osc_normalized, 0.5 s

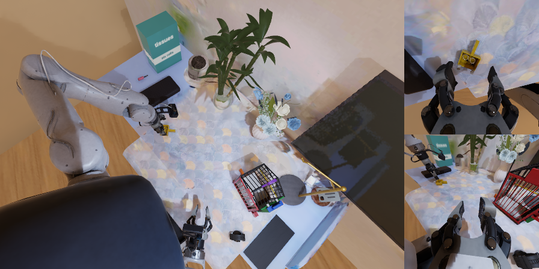R 237 3 173, 55 83 -9, 83 -55 5, 34. L 211 448 68, 22 -3 -98, -9 -100 1, 74. Camera 230 -11 1020, 15 33 -93, 91 -41 0

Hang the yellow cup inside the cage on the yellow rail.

[0.000, 0.000, 0.000, 0.000, 0.000, 0.000, 0.44, -0.086, 0.075, -0.007, -0.069, -0.237, -0.340, -0.27]
